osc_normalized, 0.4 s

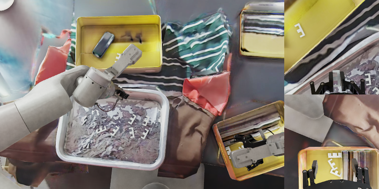R 214 -215 101, -17 37 -91, 91 41 0, 69. L 391 183 85, 23 -15 -96, -54 -84 0, 13. Camera 186 86 1000, 21 2 -98, 8 -100 0

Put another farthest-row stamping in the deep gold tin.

[0.000, 0.000, 0.000, 0.000, 0.000, 0.000, -0.98, 0.134, -0.001, 0.052, 0.004, -0.001, 0.032, 0.66]
